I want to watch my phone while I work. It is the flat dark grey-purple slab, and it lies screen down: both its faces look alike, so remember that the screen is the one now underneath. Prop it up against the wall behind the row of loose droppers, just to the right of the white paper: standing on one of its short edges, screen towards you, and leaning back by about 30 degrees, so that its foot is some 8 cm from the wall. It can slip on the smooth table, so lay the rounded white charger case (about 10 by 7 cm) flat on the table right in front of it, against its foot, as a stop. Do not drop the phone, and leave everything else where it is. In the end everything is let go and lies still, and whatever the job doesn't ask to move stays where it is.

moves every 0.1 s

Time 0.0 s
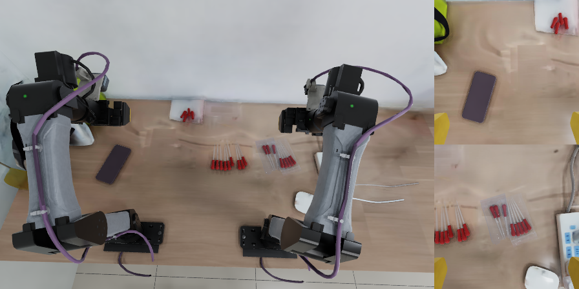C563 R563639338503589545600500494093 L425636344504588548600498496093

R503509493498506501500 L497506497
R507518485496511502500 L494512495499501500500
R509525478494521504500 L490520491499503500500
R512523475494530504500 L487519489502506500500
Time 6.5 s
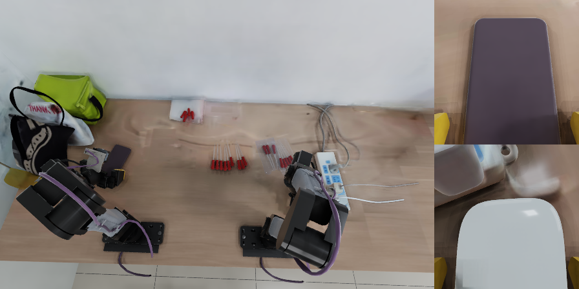C563 R588710297553582479464499407093 L402709334523572565595499467093

hold
R499500500500500501461 L501500500500500500461
R499500500500500501461 L500500500500500500461
R499500500500500500479 L501500500500500500478
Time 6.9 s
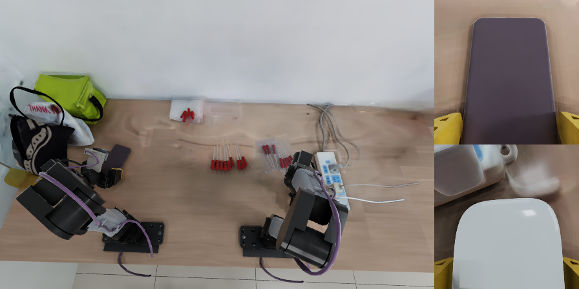C563 R588710297553582478464499407073 L402709334523572565595499468072

R499500500500500500482 L501500500500500500483
R500500500500500500482 L501500500500500500483
R499500500500500500482 L501500500500500500483
R495487505 L501495500
R490474510 L501491500
R478465524498494504490 L502485500
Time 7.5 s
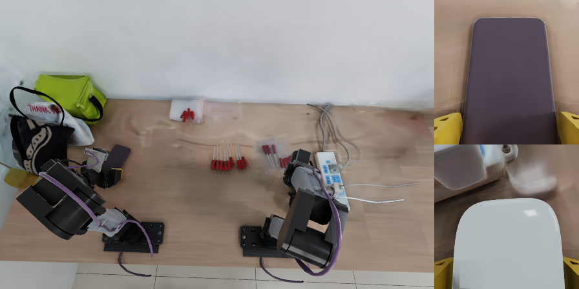C563 R586707299553582478466497406073 L402709334523572565595499468072

R468460537497488507490 L502478501
R465468534494480512490 L504470503
R466479523489476515490 L505463505
R470487514486472516490 L508458508503500500490
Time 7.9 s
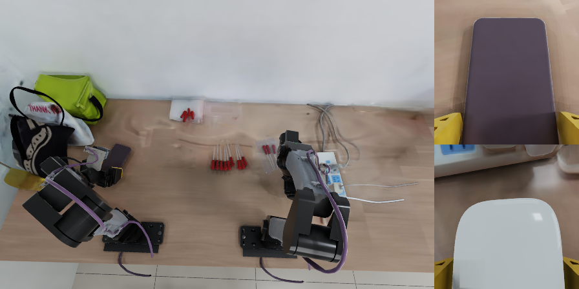C563 R577699312548587488486494401073 L403704333523574564595499468072

R471488516485467517490 L511456509503500500490
R471489521487464517490 L516457509
R471489523489462517490 L518459510
R470490524490461516490 L520461510501498495490
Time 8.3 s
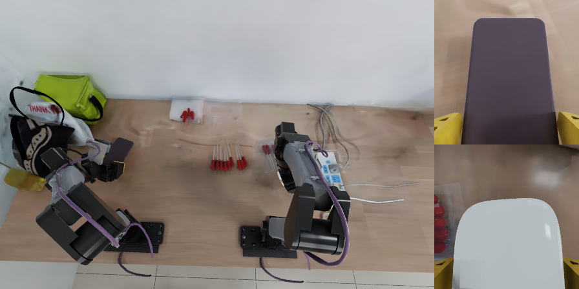C563 R570696318538592493521484404073 L409695335524573564594499466072

R470491525491460516490 L521462510500497491490
R470491526492459515490 L520464510500496488490
R469492527494458515490 L519466510499496486490
R469492527495458515490 L519468510499496485490
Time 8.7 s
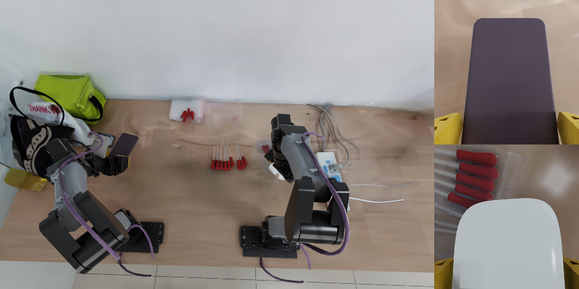C563 R562695326526596498558483420073 L415690337529574561594487470072

R468492528496458515490 L520469510499496484490
R468492530498458515490 L521469510500497483490
R467492530499457514490 L522470510499497482490
R467492531501457514490 L523470511499498481490
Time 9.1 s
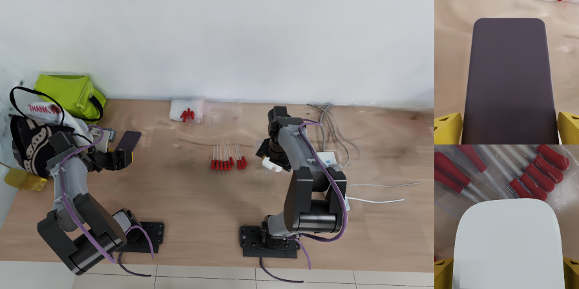C563 R555695333514599501585488449073 L420686339536573558593474475072

R466492533502457515490 L524471512499498481490
R466493534504457515490 L525473511498498480490
R465493535506457515490 L526473511498498480490
R464493536507456515490 L525473511497498481490
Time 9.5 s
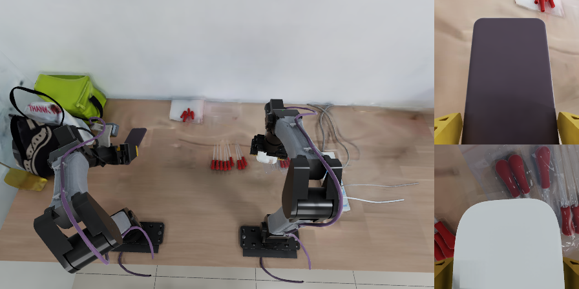C563 R548695340501600502599499486073 L426683341544571554589460481072

R464492538509456515490 L525473512497498481490
R463492539510456516490 L525473511496498481490
R463492538511457516490 L525473511496498481490
R462492537512457516490 L525473511495499481490
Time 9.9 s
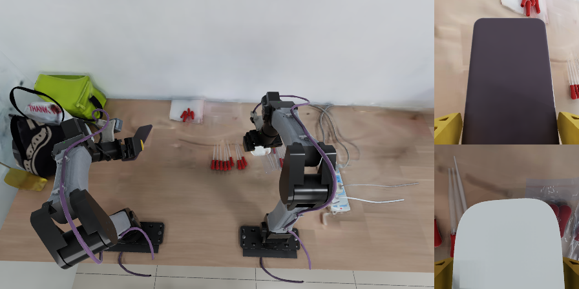C563 R542696348488599503596510525073 L432681343552570550584447488072

R461493537513457517490 L525473511495499481490
R461493537515457517490 L525474511494499481490
R461493537515457518490 L525475510494499482490
R460493537516457518490 L525475509493499482490
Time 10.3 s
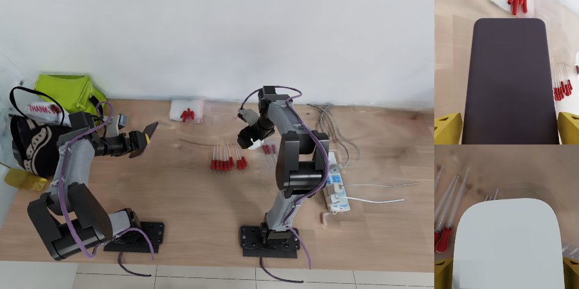C563 R535697357475597503578518560073 L438679345559568544576436496072

R459492537517457519490 L525474509493499482490
R459493535518458519490 L525474509493499482490
R459493533518459519490 L526475509492499483490
R460493531518461519490 L526475509492499483490
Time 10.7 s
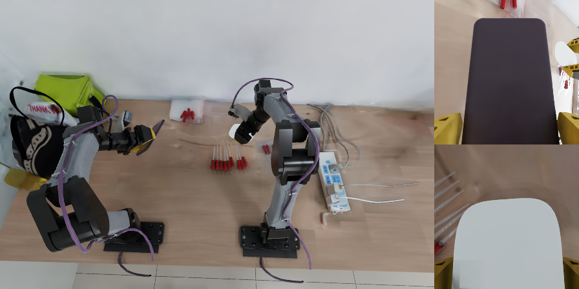C563 R527699366463593503547517586073 L444678347565565538569428505072

R461493530518463519490 L526475509491499483490
R460494529517466519490 L524475509491499483490
R459496529516468518490 L523476509491499484490
R456499530512475516490 L522476508492499485490
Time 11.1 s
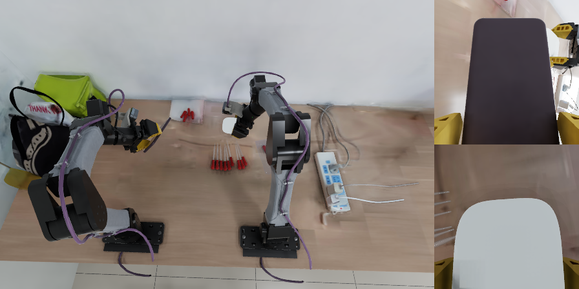C563 R520702376453588502517507598073 L450677349571563532562423516072

R454503530509481514490 L522477507492500486490
R457506526505488512490 L520477506493500487490
R461508522502492510490 L519477506493500487490
R468508517501495509490 L517478505494500488490
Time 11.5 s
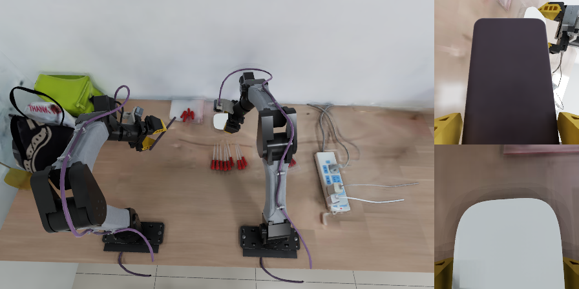C563 R512708384449586501505502600073 L455676350574561528556421525072

R473508514501497509490 L516478505495501488490
R479506508500498508490 L515479504496501489490
R481506507501499508490 L514479504497501490490
R483506505501499507490 L512479503499501491490
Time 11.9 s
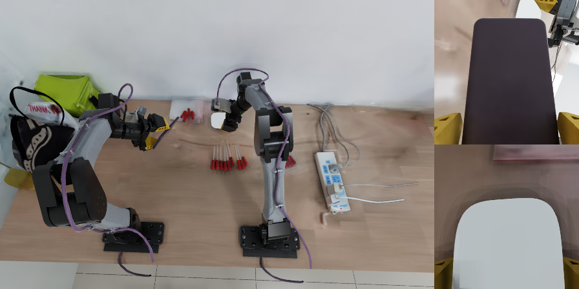C563 R510710386448585501504502600073 L457676351576560524553421530072

R484506504500499507490 L509479502501502492490
R484506502499499506490 L507479502502502492490
R485506501499499506490 L507479502502502493490
R485505501499499506490 L507480503502502493490
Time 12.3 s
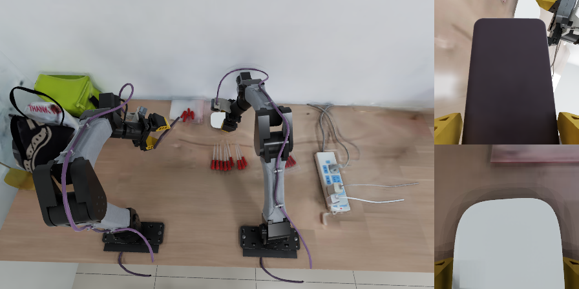C563 R509710387447585502504501600073 L458675351577560524552421532072

R486505501499499506490 L506480503502502493490
R487505500498499505490 L506483502503502494490
R491505499498499503490 L505489499502502495490
R494504498 L503495498500501497490
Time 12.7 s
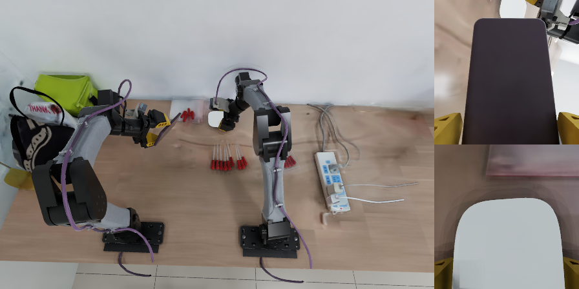C563 R506710388443582502503500600073 L459671352580555524548418530072

R497504497 L502497499
R498504497
R499504497
R499504496
R499504496
R499504496
R499504496
R500504496
R500504497
R500504497
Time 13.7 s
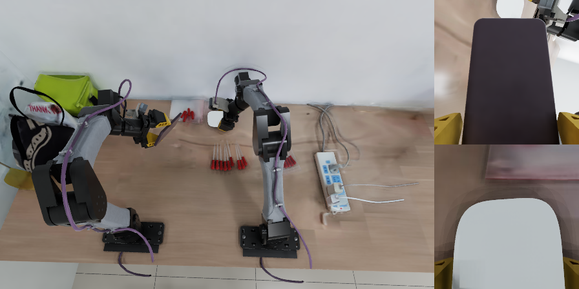C563 R506710388442582502503500600073 L460671351581554523547417530072

R500504496
R500504496
R500504496
R499501498499500500521 L506499502498500499490
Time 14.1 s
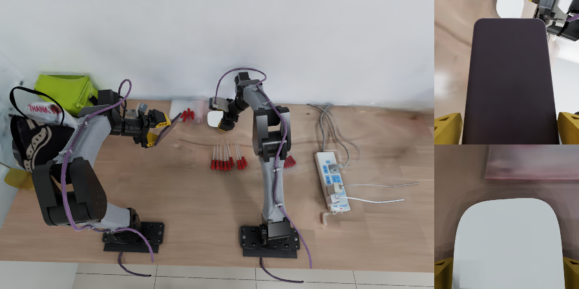C563 R506710388442582502503500600075 L460670351581554523547417530072

R499498500500500500521 L512498504496500498490
R499498500500500500517 L518498507490500496490
R504498502 L519498509486499494490
R509491502 L522500511481499493490
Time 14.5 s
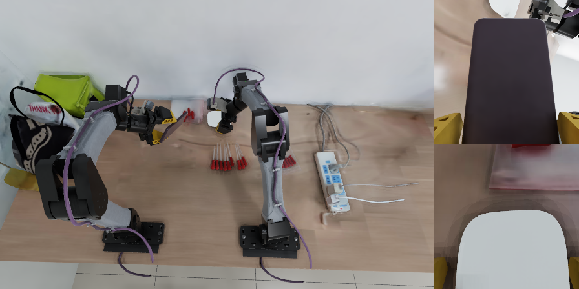C563 R503710388441581500502501600092 L466669353582554518546418534072

R511484502 L524500509478498491490
R514475502 L527500507475498491490
R516466502 L528500505473498491490
R518456503502501498500 L528500505471498491490
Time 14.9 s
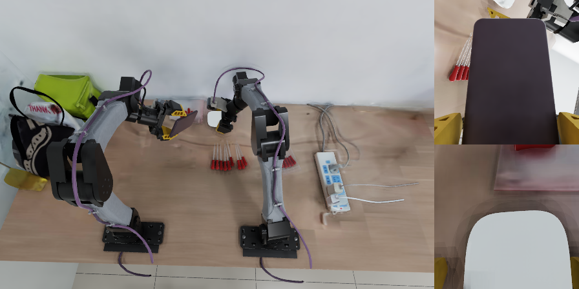C563 R504708387441581498502504600092 L474668357585551508542424549072

R521449505504501499500 L528500504471498492490
R531443498506503499500 L527501503470499493490
R543438491508505500500 L527501501469499494490
R546426473516510503500 L527503501469499495490
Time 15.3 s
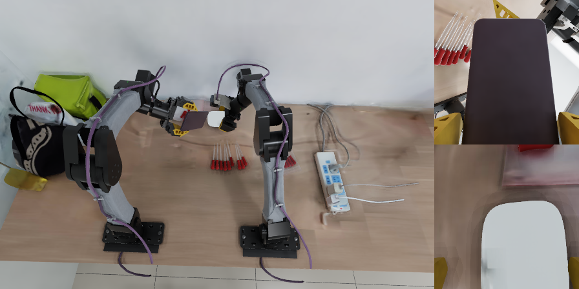C563 R509703383441581496505508600092 L484668360588548495539435565072

R542410461525515507500 L527504499468499496490
R527404453533517511500 L525505497469499497490
R513404462539519514500 L522506497470499498490
R500420468537518516500 L519506495473499498490
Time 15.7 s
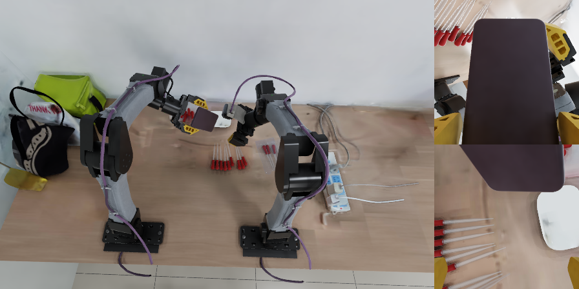C563 R516685361438576518520493598092 L492668361588544484539450578072

R495434471534517516500 L517507495475498499490
R487450486528514514500 L516508494478498499490
R481458496524511512500 L516508495480499499490
R487463510521508509500 L510507496484499499490
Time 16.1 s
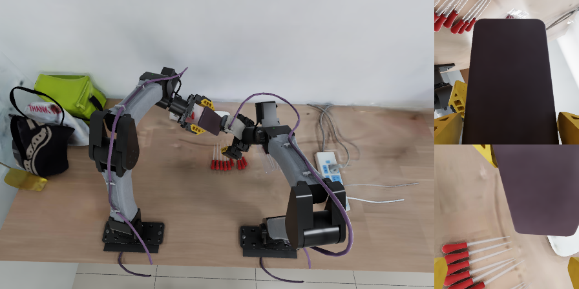C563 R510679350433565535531482593092 L498669360588542478539461584072

R498466515517507506500 L505506497488499500490
R507466517516507503500 L500505496490498500490
R508466515516506502500 L499504496491498500490
R509468513515505501500 L499505496492499500490
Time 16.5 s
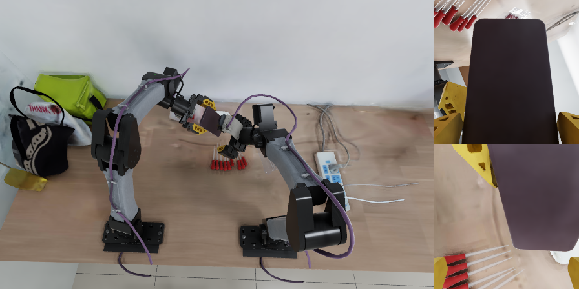C563 R508678351432562538534481592092 L498670360588541478538464585072

R509469512515505500500 L499504496492499499490
R508472509513504500500 L499505496493499499490
R507478507510503500500 L499505497494499500490
R506487505506502500500 L499504498496499500490
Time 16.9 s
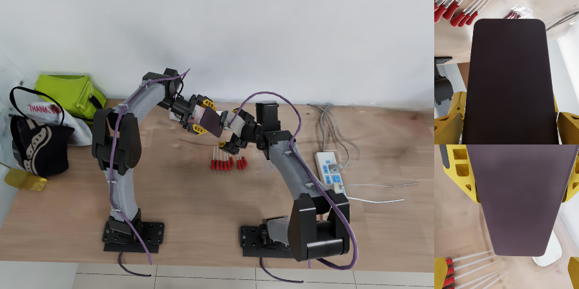C563 R510672354432557546537472589092 L499670360589540476538467587072

R503495502503501500500 L499504498497500500490
L499504498
L499504498
L499502499
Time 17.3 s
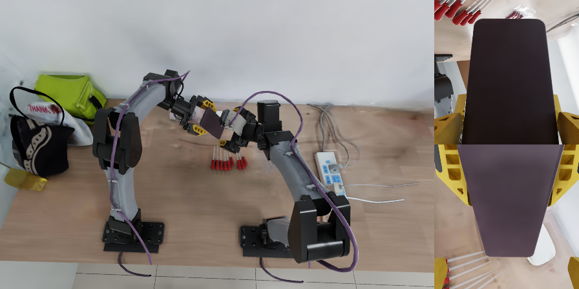C563 R510671354433557548537470588092 L499671359589539475538470588072

hold
hold
hold
hold
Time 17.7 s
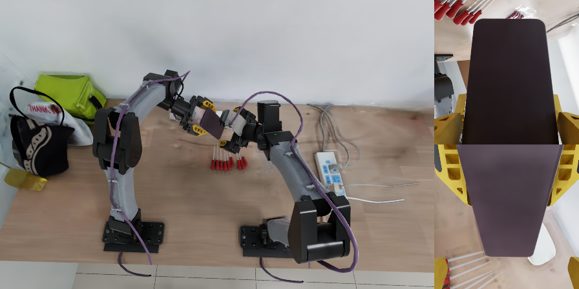C563 R510671354433557548537470588092 L499671359589539475538470588072

hold
hold
hold
R493507506500501500500
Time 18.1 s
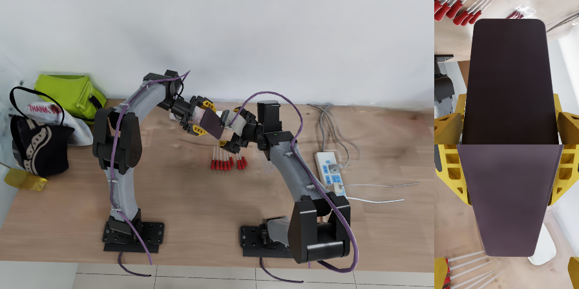C563 R510671354433557548537470588092 L499671359589539475538469587072

R486514512501502501500
R481520517
R477524519
R480522520
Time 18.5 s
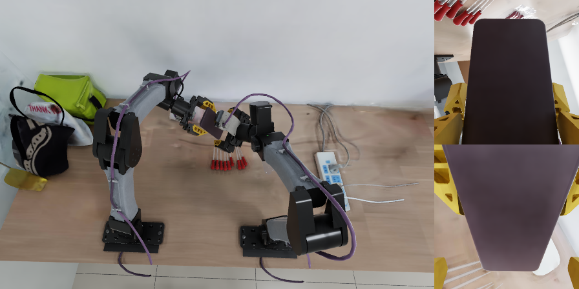C563 R505675357433556549538469587092 L499671359589539475538469587072

R483518519
R486514516
R488511513
R491508510
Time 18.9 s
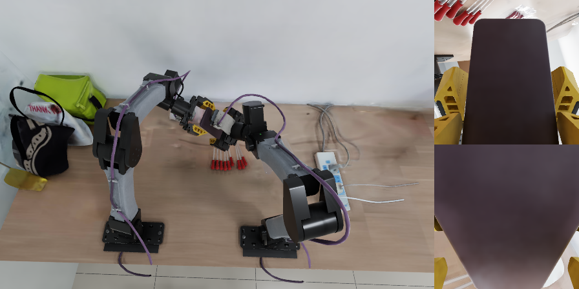C563 R502679361433555550539469587092 L499671359589539475538469587072

R494506507
R495505506
R495506505
R495506504
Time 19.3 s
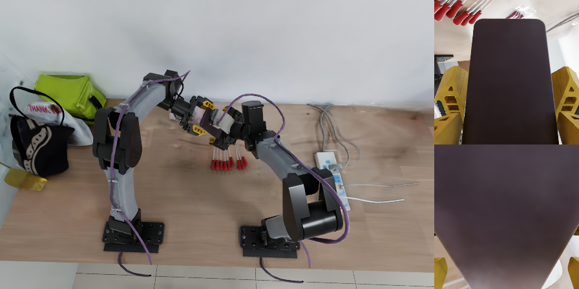C563 R502679361434555551539468586092 L499671359589539475538469587072

R495507504
R496505503
R498501504
R499497503
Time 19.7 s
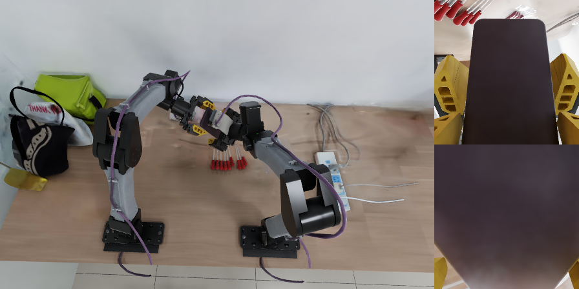C563 R501681362434557549539470587092 L499671359589539475538469587072

R499496503
R499496503
R499497502
R499498501
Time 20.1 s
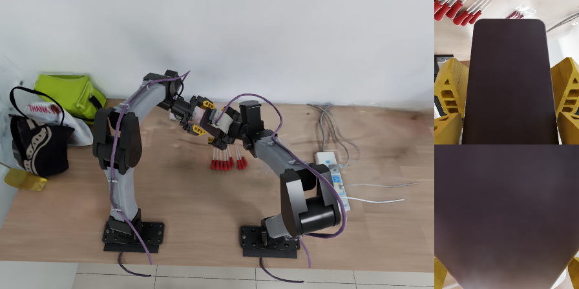C563 R501680362434556550540469587092 L499671359589539475538469587072

hold
hold
R500500500500500500461
R501501499500500500461
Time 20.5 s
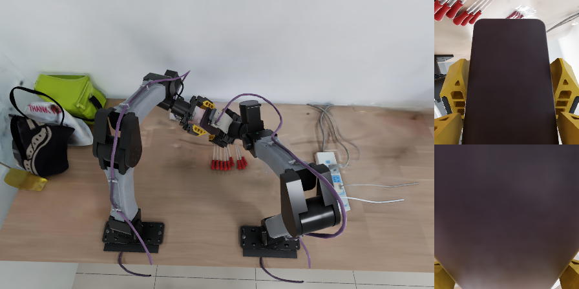C563 R501680362434556550539469587073 L499671359589539475538469587072

R501501500500500500479
R501500500500501500483
R501500500500501500483
R501500500500501500483
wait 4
L500501500500500501522
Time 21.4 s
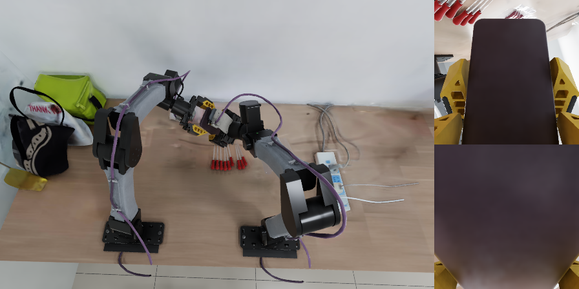C563 R501680362434556550539469587072 L499671359589539475538469587073

L500500500500500501522
L500501500500500501517
R499499498
R498499498
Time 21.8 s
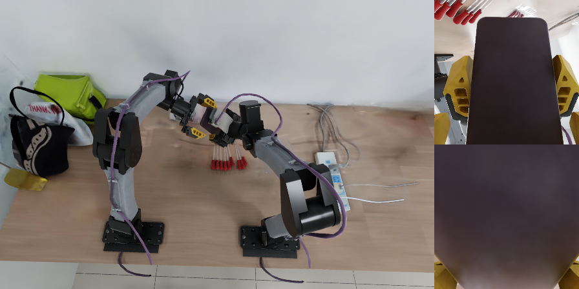C563 R501681363435556551541470586072 L499670359589539475538470587092

R498499498
R498499498 L489496503
R498499498 L478491505501499502500
R501493508500502502490 L465486506507496508500
R504485518501507504490 L455485505512492515500
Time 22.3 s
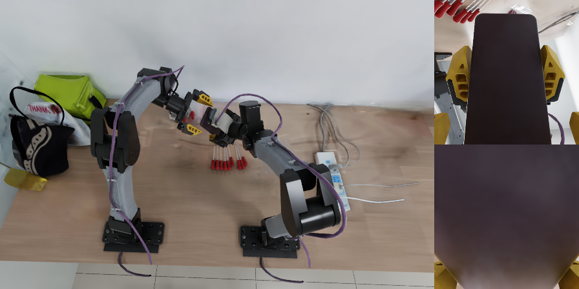C563 R501681363435557551542470586072 L493668361589540478536470588092

R505482532500517507490 L451484500516490523500
R505479546501526510490 L450475496520489527500
R507480557502534512490 L454474495520489527500
R507482560502538513490 L456481497517488526500
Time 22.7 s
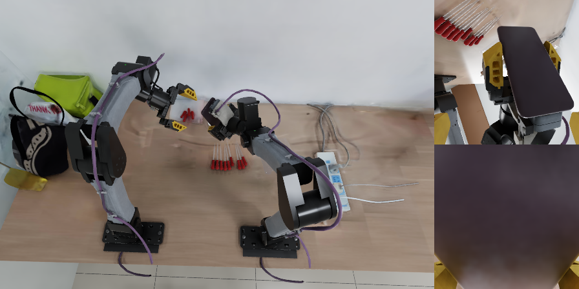C563 R502680371443554562561477576072 L480660361581559495533461586092

R507482561503540513490 L461492499512489523500
R509481563504542514490 L464497500509490520500
R512481563505543514490 L474499501507493514500
R514483561506545514490 L481499500506495510500
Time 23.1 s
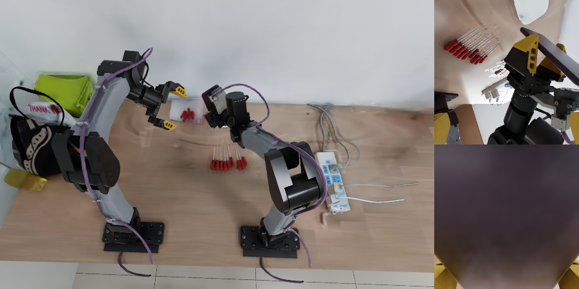C563 R502681386463552577585486551072 L473658362572569505532461586092

R516486559506545514490 L488499499505497507500
R516488556506545514490 L490498499505498506500
R516494554506541513490 L491496499505498506500
R516499552506537511490 L491496499505498506500
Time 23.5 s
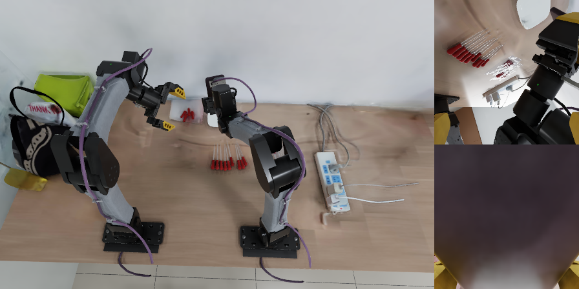C563 R503683401487549586598495517072 L471659361570571506533461586092

R515507542505527507490 L492495500505498504500
R513513532505518504490 L495497501504499503500
R511514521502512501490 L497500503503500501500
R509511518500509501490 L500502503
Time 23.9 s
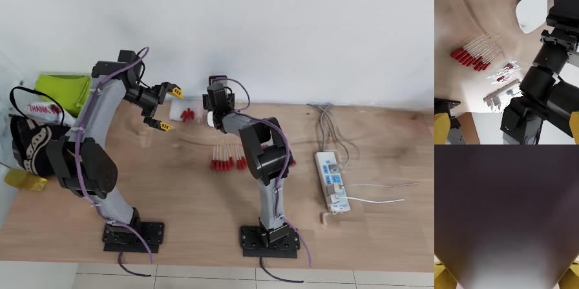C563 R505692407497551586600499504072 L470657360568573508533460586092

R509505517499508501490 L501502502
R509504514496507500490 L501501503
R509508510494506499490 L501500503
R510513506492505498490 L501500503
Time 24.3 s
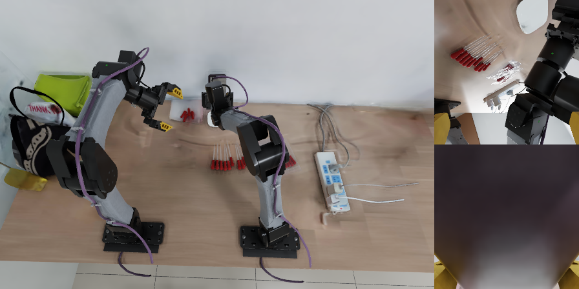C563 R504694409498553585600501502072 L470658360568573509533460586092

R511516503491505498490 L501500502
R511515502491504498490
R510512503493504498490
R509509503495504499490
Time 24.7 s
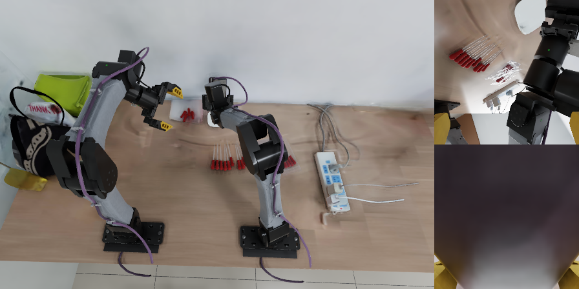C563 R504698408500560580600500501072 L470658361568573509533459585092

R508506505497504499490
R508504506498503499490
R508502507499503499490
R508500507500503499490
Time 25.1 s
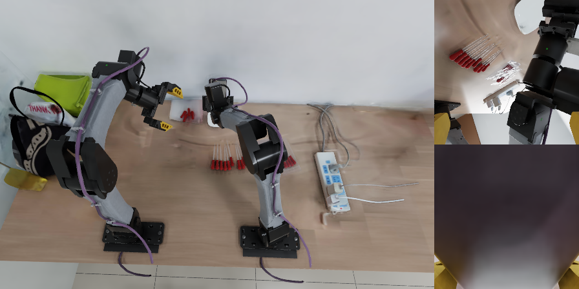C563 R504699408500561579600500500072 L470658361568573509533459585092

R508499507500503499490
R508500507500503499490
R507500506500503499490
R506500504
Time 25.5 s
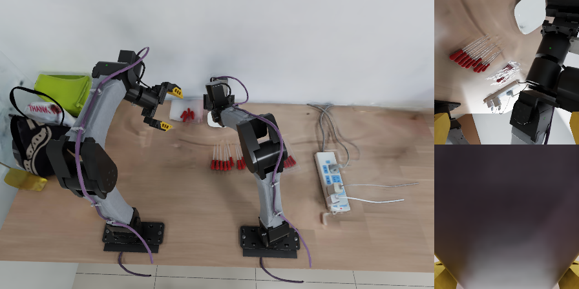C563 R506699409500561579600500499072 L470658361568573509533459585092

R504501501
R502500500
hold
R502499501
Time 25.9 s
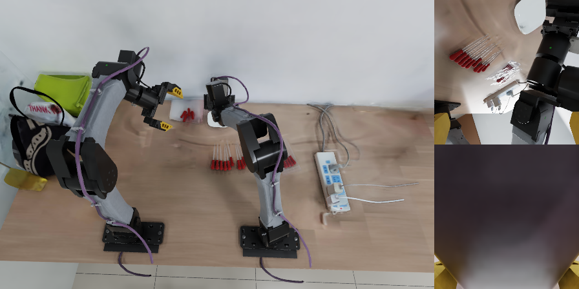C563 R506699409501562579600500498072 L470658361568573509533459585092

hold
hold
hold
hold
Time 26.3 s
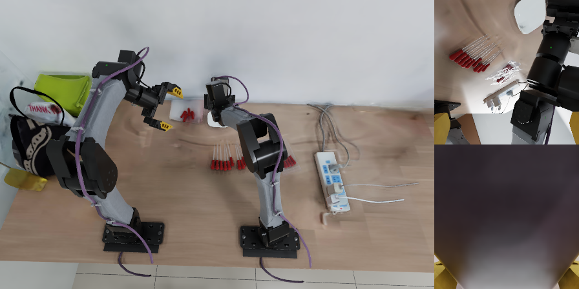C563 R506699409502562579600499498072 L470657361568573509533459585092

hold
hold
R499501498497500500490
R499503496494500500490
R499504495492500500490
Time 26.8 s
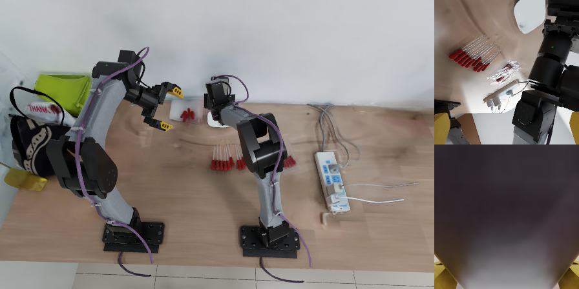C563 R506698410503563578600499497072 L470657361568573509533459585092

R500506493491500500490
R500509491490499500490
R500511490490499500490
R499511491491498501490
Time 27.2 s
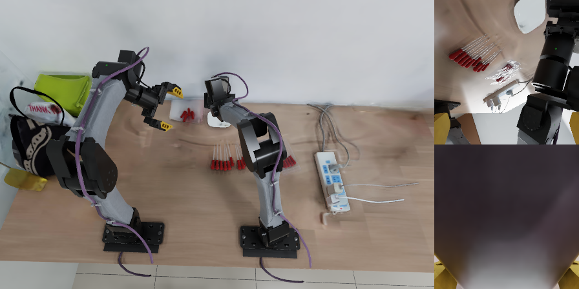C563 R507699409504567574600498496072 L470657361568573509533458585092

R498510492492498501490
R498508493494498502490
R497506494495498502490
R497505495496498502490
